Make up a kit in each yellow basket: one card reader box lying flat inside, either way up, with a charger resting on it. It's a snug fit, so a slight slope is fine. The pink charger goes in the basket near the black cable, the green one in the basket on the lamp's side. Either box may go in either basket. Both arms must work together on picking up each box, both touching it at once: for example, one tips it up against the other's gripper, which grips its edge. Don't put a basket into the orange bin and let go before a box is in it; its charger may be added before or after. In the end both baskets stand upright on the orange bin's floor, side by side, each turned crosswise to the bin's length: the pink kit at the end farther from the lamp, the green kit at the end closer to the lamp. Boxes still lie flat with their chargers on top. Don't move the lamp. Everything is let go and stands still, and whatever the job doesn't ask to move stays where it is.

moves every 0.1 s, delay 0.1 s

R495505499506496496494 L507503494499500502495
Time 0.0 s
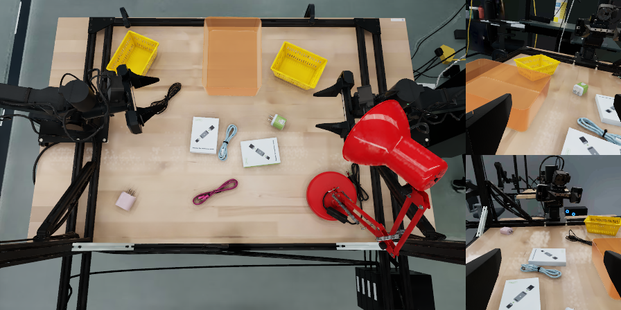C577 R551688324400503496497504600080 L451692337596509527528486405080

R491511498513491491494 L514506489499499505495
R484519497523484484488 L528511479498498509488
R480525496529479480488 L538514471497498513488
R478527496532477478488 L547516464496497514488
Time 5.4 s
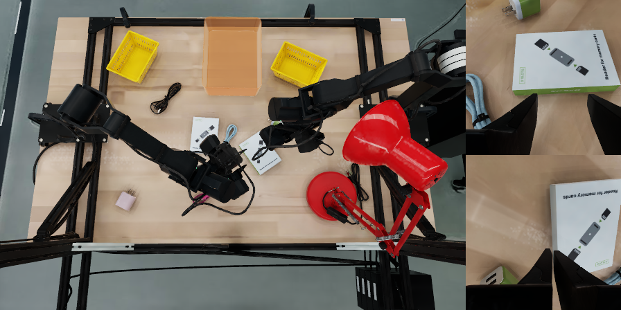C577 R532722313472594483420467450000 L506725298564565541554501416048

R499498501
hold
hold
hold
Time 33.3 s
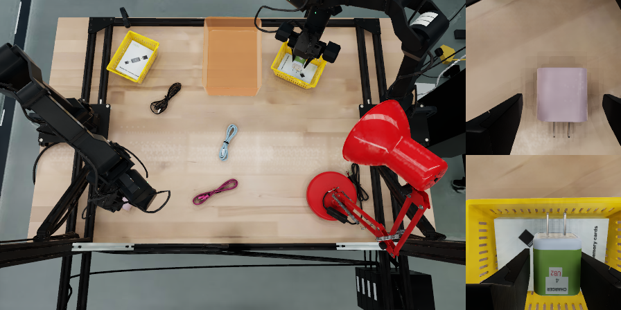C577 R549722374486594469410501544033 L419731268482591464410500544063

R500514500 L498510496500500500468
R501511500 L499503499500500500468
R501506500500500500516 L500500500500500500479
R501504499500500500515 L500501500501500500489
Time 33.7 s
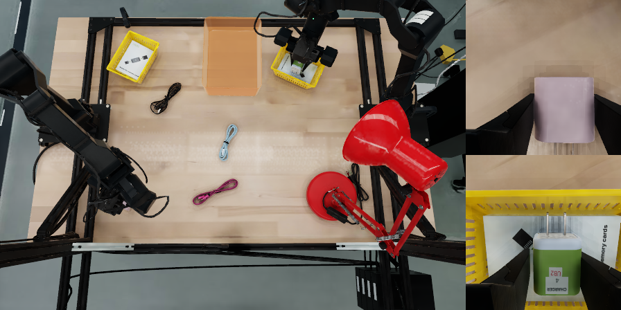C577 R549726374486594469410501544033 L418733267482591464410499543043

R501503499499499499514 L500500500500500500489
L500500500500500500489
hold
hold
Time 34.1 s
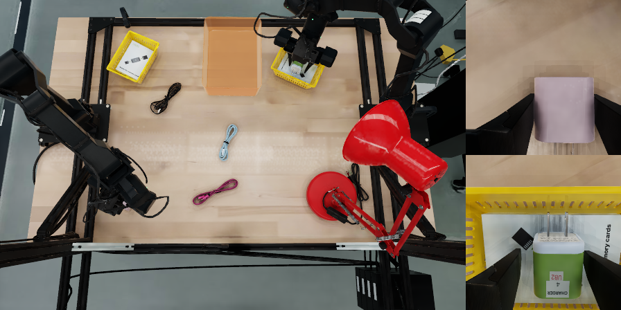C577 R549727374486594469410501543047 L418733267482591464410499543043

hold
R500488500 L500490500
R500476499 L500479500
R510471496508501503496 L507469515500494500490
R519472493515502505500 L512466530501488501490
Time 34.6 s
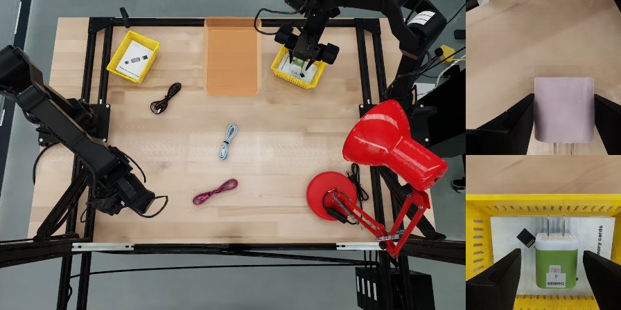C577 R551719373485595471410499543046 L419726268483592464409499541043

R531489489524503507489 L520475547502481501490
R539503485529504509491 L524484557502477500490
R536510486526504508490 L526490563502475500490
R527506491521503506495 L525490563502475501490
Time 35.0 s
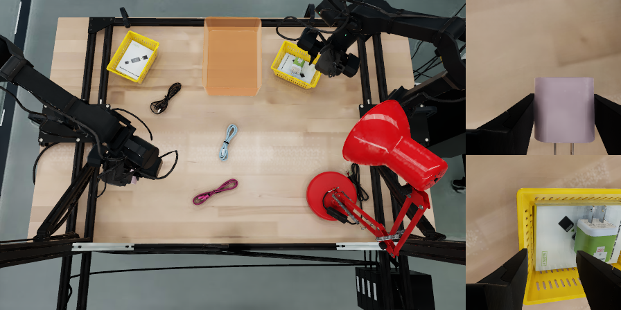C577 R565717369473596506413473542034 L427719290493593463401497511043

R514503495510502503500 L522490565502474501490
R505501498503501501500 L519490565502474500490
L513491567503474500490
L508491568503473501490
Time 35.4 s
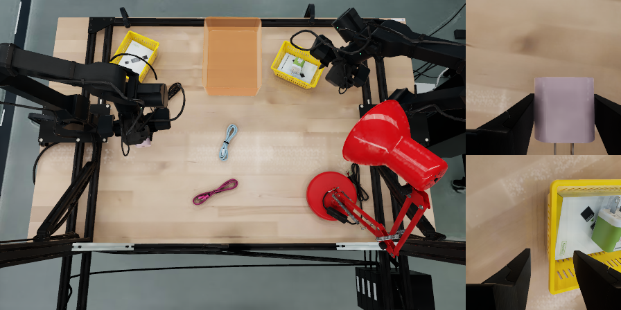C577 R568717367471594515415467541032 L434715316505594465403496475043

L500493568503473501490
L495494568502473501490
L488495567502474501490
L484496566503475500490
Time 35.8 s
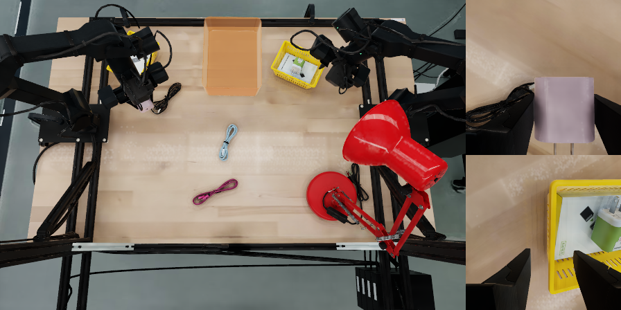C577 R568717367471594515415467541032 L432713343515595472420496441043

L480497566503475500490
L478497565503475501490
L477497562502476501490
L479497558502478500490
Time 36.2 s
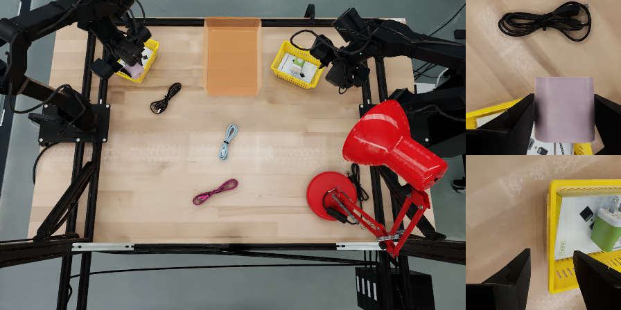C577 R568717368471594515415467541032 L423712368522596482445497417043

L485498544502484500490
L490499529502489500490
L496499513501495500490
L498499505
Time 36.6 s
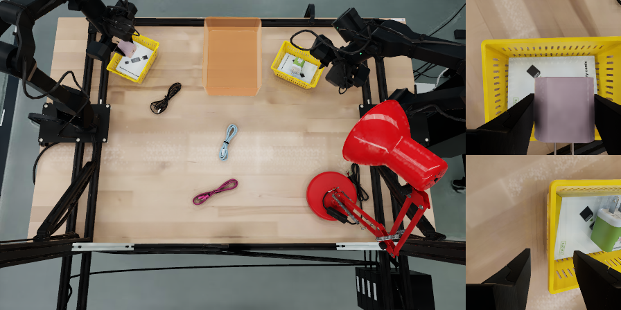C577 R568717368470594515415467541032 L418711381524596488460499408043

hold
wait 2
R498505501 L500509501
R497511502 L500519501
R496515502500500500493 L499528500
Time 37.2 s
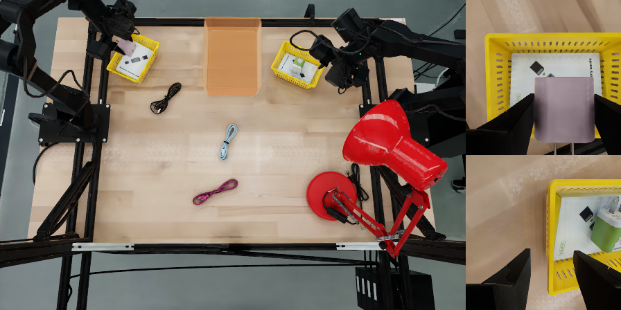C577 R567719368470594515415467541032 L418715382524596488460499408043

R496517502500500500493 L498530501
R496515502500500500494 L500524500
R496513502 L502517499
R498507501500500499476 L503511499
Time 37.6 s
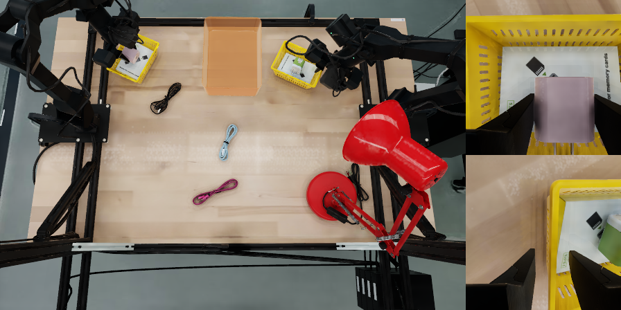C577 R566725369470594515415466541024 L418724382524596488459499409043

R500503500499500499477 L503510498
R501500500500500500489 L502505499500500500515
L501502499500500500515
L501500500500500500512
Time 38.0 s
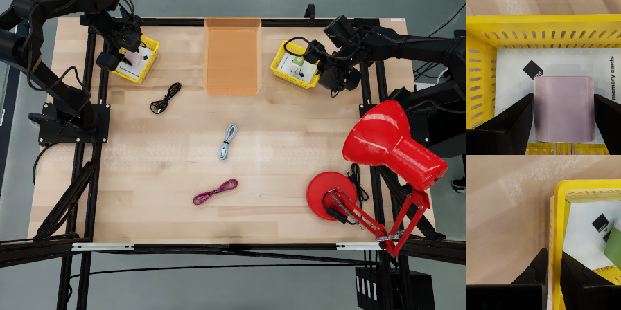C577 R566726369471594515415467541006 L418726381524596488460499409055

L500500500
hold
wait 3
R500489500 L500489500
R500477500 L500477499
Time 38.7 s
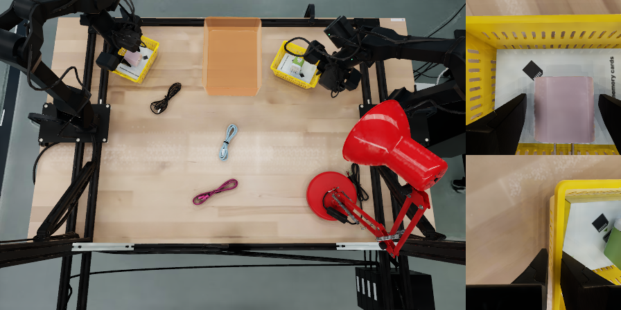C577 R566725369471594515415467541006 L418725381525596489460500409057

R493459501 L496471490507499501493
R488448501500499500496 L492471481514499503493
R471452501500493500496 L486488469522498505483
R456461501500488501496 L482501462527497506486
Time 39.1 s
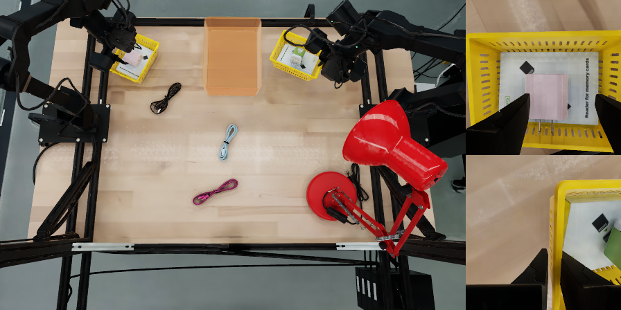C577 R561707369471595514413468538006 L416715374521598505460513409046

R446472501500485501496 L484508467523497505485
R443477501500485501496 L488505475518497504491
R441488501500485500496 L495502488510498502495
R440496501500485500496 L498500496504499501500
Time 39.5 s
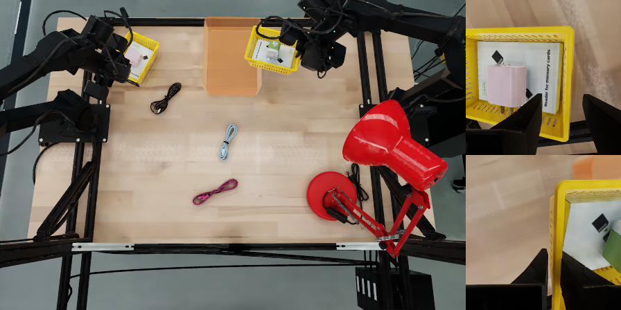C577 R538699369468594508408467520006 L411718364512594531462533414031

R441506501500486500496
R442511501500486500496
R456511501500489500496
R468507501501492501496
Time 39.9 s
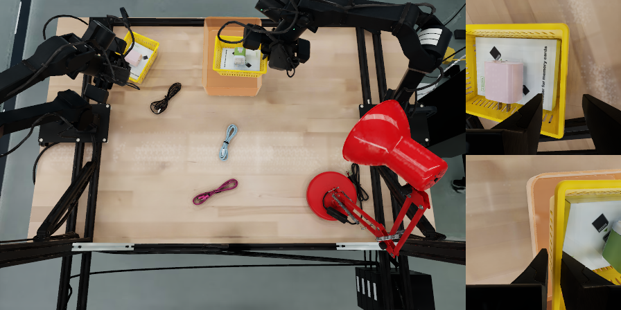C577 R516703368468595501405468502006 L411718364513594531462534414031

R484504500500496501496
R495501500
hold
hold
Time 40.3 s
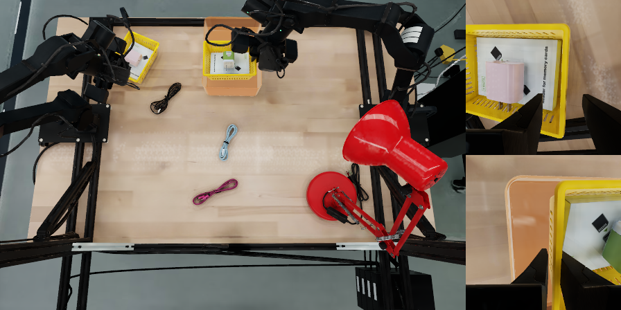C577 R512704368467594500406467499006 L411718364513594532462534414031

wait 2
R499507502500501500496 L501506501
R498515504500502500496 L502511503
R498525504 L502514504500500500494
R499530504500502500496 L502516503499500500494
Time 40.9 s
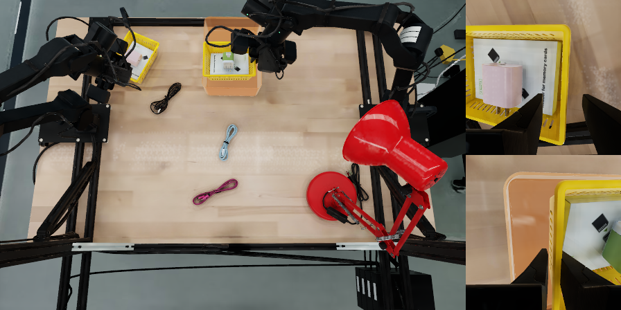C577 R512709369467594500406467500006 L411721365513594532462534414029

R500532502 L502515503499500500494
R500531501 L502513503
R500524500 L501507501500501500475
R500518500 L501502500500500500477
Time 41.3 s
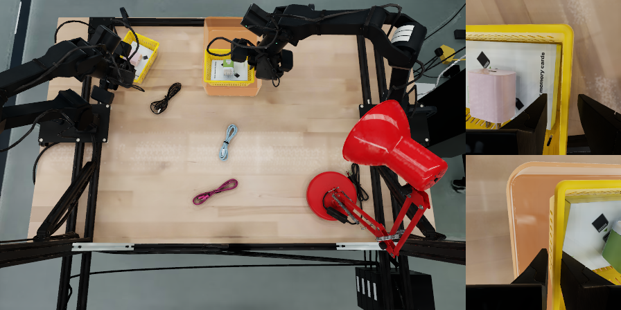C577 R512721369467594501406467501006 L412726366513594531462534414013

R500512500 L500500499500500500488
R500511500 L500500500500500500495
R499505500500500499514 L500500500500500500495
R497501501500500499510 L500500500500500500495
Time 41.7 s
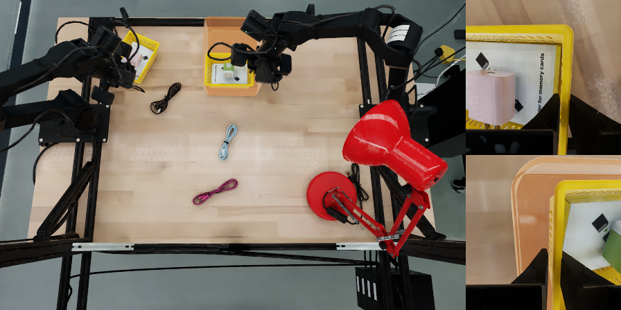C577 R512725369467594501406467501007 L412726365513594531462534414006

R498499500500500500507
hold
hold
hold
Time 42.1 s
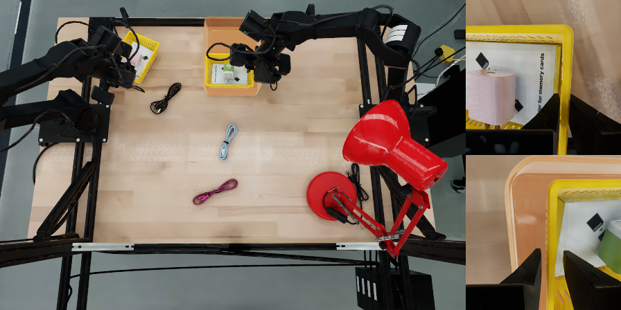C577 R511725370467594501406467501015 L412726365513594531462534414006

hold
R503493500 L500489500
R506484500 L500478500
R511474500 L506460504501501499495
R516469499 L512450506501503499495
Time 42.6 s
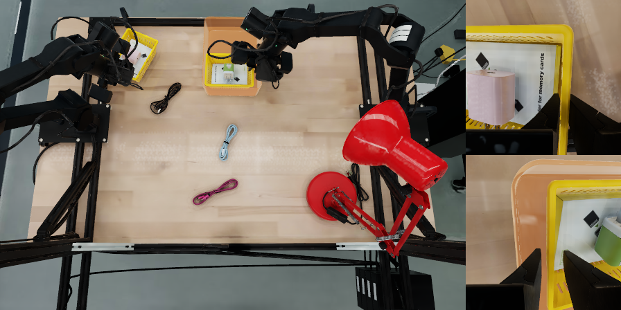C577 R513719370467595501406467502015 L412718366513594531461533414006

R527469498500500500515 L530461514500513500495
R537472498500500500516 L545477520500522500495
R542476498500500500524 L553487524501526499495
R541477498500500500515 L554489525501525499495
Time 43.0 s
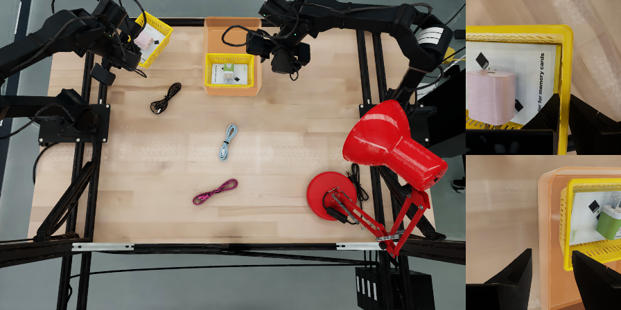C577 R526707370467594501406467502036 L427706373520594527441533426006

R531483498500500500514 L554491525500525500495
R521488499500500500507 L554491525500525500495
R510495499 L555491525500525500495
R503498500 L555491525501524500495
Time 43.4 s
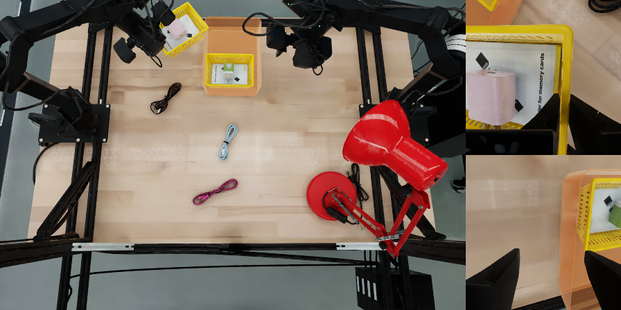C577 R536701370467594501406467502050 L449703384528594518420533450006

L554494524501524500495
L554497524500525499495
L553500525500525499495
L553501524501524499495
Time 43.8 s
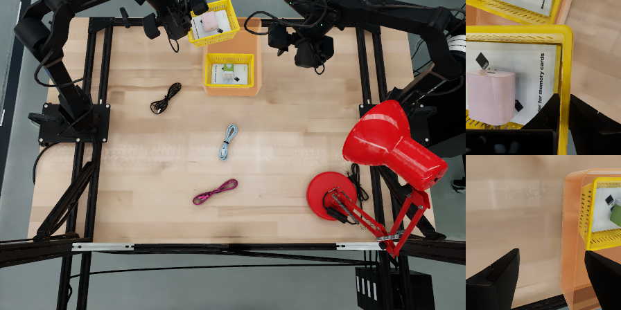C577 R536701370467594501406467502050 L470703395532594507408533480006

L540502518501518500495
L529501512500513500495
L514500506500506500495
L505499503
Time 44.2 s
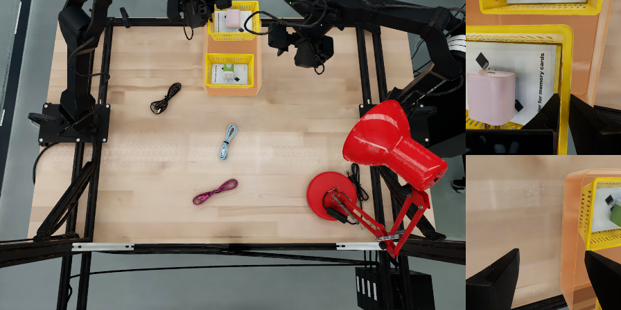C577 R536701370467594501406467502050 L482704401533595501405533499006

hold
hold
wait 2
L500510498500502499495
L501522494500503500495
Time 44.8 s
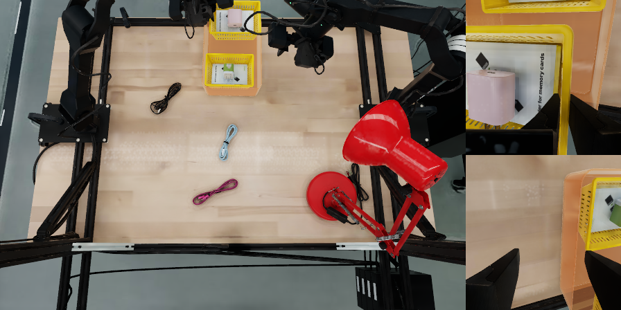C577 R536701370467594501406467502050 L482705401533594501406533499006

L500533495
L501537497
L500534500
L500528500
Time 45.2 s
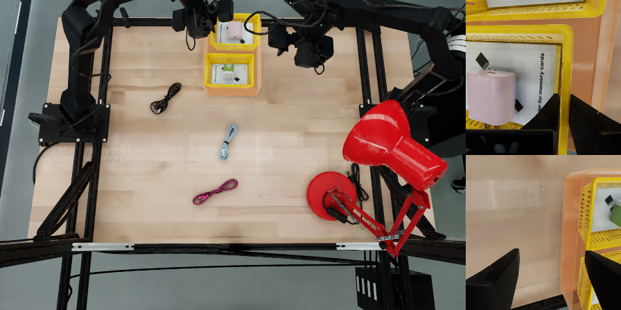C577 R536701370467594501406467502050 L482719399533594500406533501006

L500519500
L500514500
L501507499500500500514
L502502500500500500509
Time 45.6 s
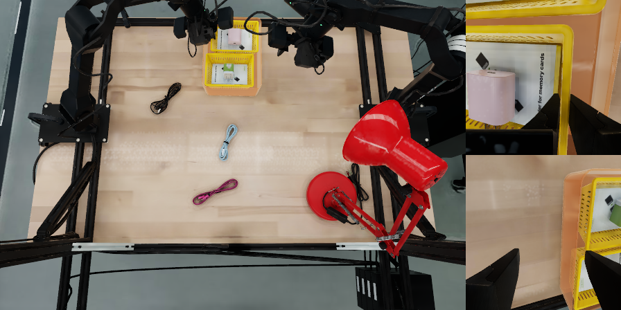C577 R536701370467594501406467502050 L483724399533594500406533501008

L502499500500500500506
hold
hold
hold
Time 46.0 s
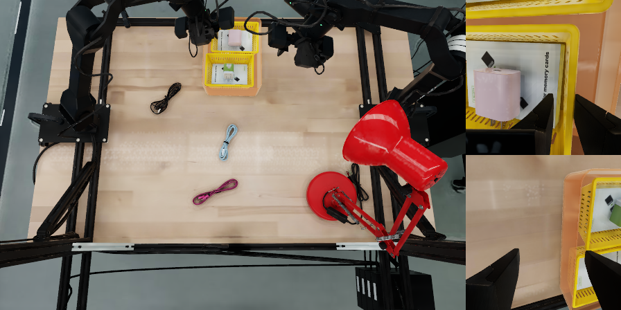C577 R536701370467594501406467502050 L483724399533594500406533501015

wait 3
L496492500
L493484500
L489474501
L485469501
L472470501500500500516
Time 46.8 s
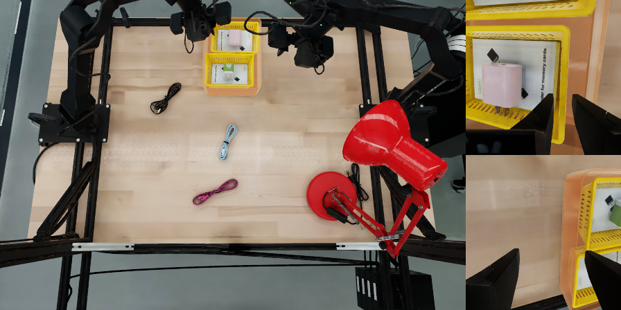C577 R536701370467594501406467502050 L479715399533594500406533501015

L463473501500500500516
L458476501499500500524
L459477501500500500515
L469483500500500500515
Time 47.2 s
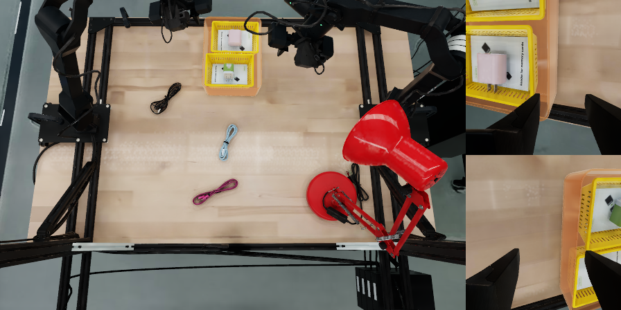C577 R536701370467594501406467502050 L463705399533594500406533500042

L478488500500500500508
L490495500500501500505
L497498500
hold
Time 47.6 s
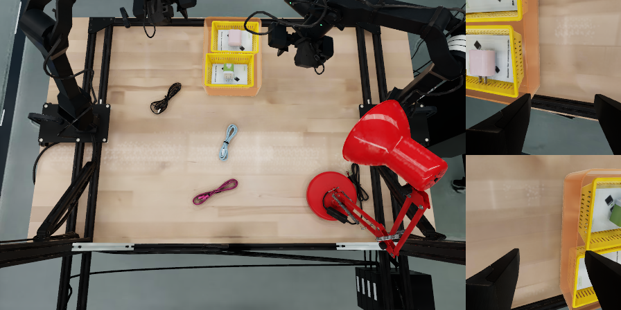C577 R536701370467594501406467502050 L458702399533594500406533501050

hold
hold
hold
hold
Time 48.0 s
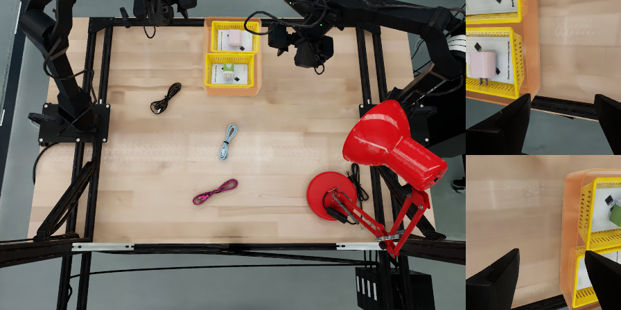C577 R536701370467594501406467502050 L458702399533594500406533501050

hold
hold
hold
hold
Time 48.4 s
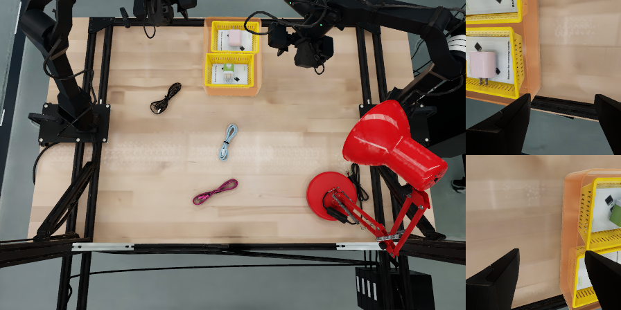C577 R536701370467594501406467502050 L458702399533594500406533501050

hold
hold
hold
hold
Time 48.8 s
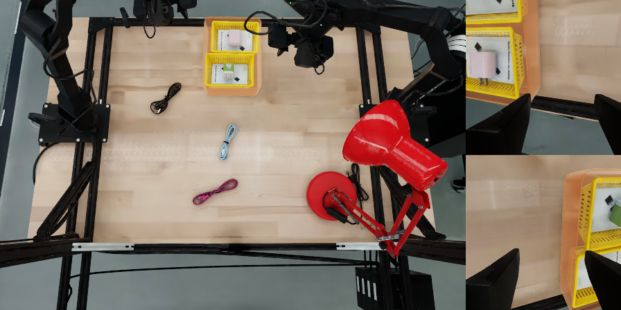C577 R536701370467594501406467502050 L458702399533594499406533501050

done
